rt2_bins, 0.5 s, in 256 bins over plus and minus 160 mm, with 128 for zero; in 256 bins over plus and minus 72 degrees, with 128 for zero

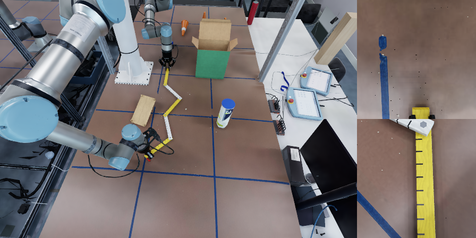R 217 -703 16, 10 11 -99, 72 -70 -1, 22. L 250 41 15, 0 -13 -99, 100 -1 0, 21. Camera 421 -1128 995, -4 57 -82, 100 7 0

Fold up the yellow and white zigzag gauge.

0 162 168 129 130 128 130 255 143 114 143 130 127 113 255
